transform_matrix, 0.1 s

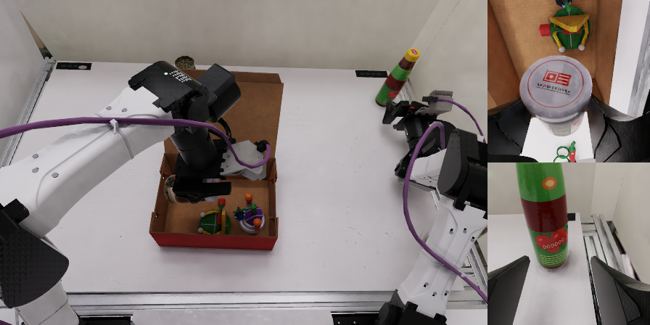R 576 -484 64, 99 -4 12, -4 -100 -2, 71. L 261 67 164, -11 -24 -96, -99 11 9, 60. Camera -1 5 702, 51 -4 -86, -2 -100 4
right matrix: -0.120 -0.040 0.992 0.576 -0.013 -0.999 -0.042 -0.484 0.993 -0.018 0.119 0.064; gripper: 0.071
left matrix: -0.086 -0.990 -0.112 0.261 -0.963 0.111 -0.244 0.067 0.254 0.087 -0.963 0.164; gripper: 0.060

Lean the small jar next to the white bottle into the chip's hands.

right matrix: -0.137 0.003 0.991 0.577 -0.006 -1.000 0.002 -0.476 0.991 -0.006 0.137 0.068
left matrix: -0.076 -0.971 -0.226 0.241 -0.979 0.116 -0.170 0.080 0.192 0.208 -0.959 0.153; gripper: 0.018
